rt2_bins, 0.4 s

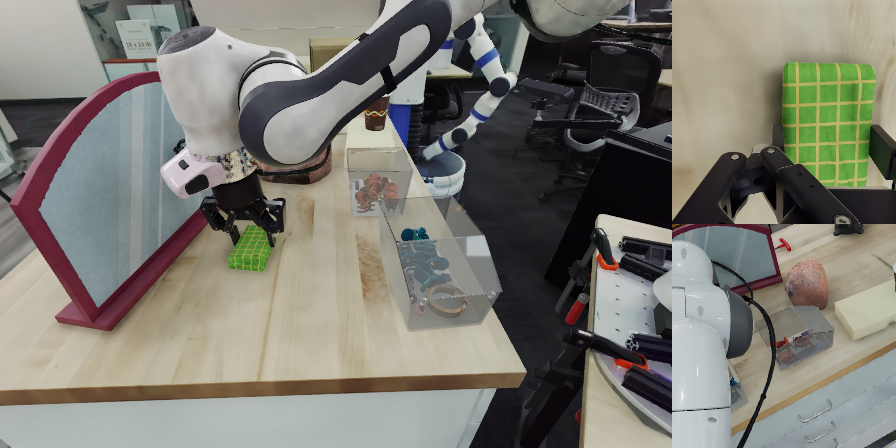R 679 313 23, 9 -19 -98, -87 -49 2, 64. Camera 271 629 393, 48 -67 -56, -82 -57 -1

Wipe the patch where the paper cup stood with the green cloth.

0 123 139 128 128 128 128 186
